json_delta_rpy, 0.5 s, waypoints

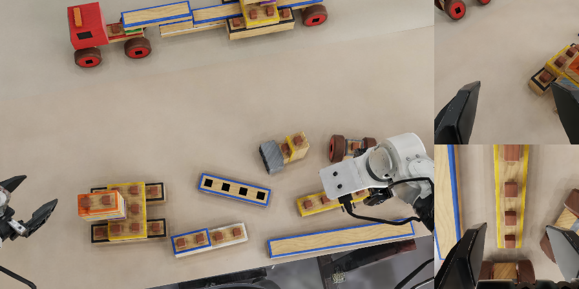R 263 -252 54, 0 1 -100, 98 18 0, 55. L 287 282 120, 65 -56 -51, -65 -76 0, 62. Camera 70 17 929, 31 -3 -95, -10 -100 0

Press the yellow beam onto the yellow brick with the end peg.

{"right": {"position": {"x": -6.0, "y": -9.0, "z": -23.3}, "rotation": {"roll": -0.5, "pitch": 0.8, "yaw": -0.9}, "grip": 0.69}, "left": {"position": {"x": -0.1, "y": 0.1, "z": 0.1}, "grip": 0.77}}
